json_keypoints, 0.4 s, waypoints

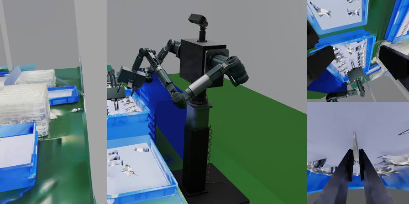R 509 -319 163, 2 50 -86, -100 2 -1, 9. L 530 29 398, 31 -32 -90, 92 -13 36, 80. Camera 947 1675 949, -32 -88 -34, -94 34 0
{"right": {"points": [506.2, -379.7, 266.8, 523.3, -319.5, 163.4, 493.8, -318.8, 163.1]}, "left": {"points": [492.8, 67.1, 505.9, 575.6, 23.0, 416.0, 483.5, 35.5, 380.3]}}

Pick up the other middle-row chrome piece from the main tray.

{"right": {"points": [506.6, -378.9, 266.6, 531.8, -319.6, 162.6, 484.9, -318.5, 162.5]}, "left": {"points": [493.0, 66.4, 505.5, 575.9, 23.0, 415.4, 483.8, 35.4, 379.7]}}
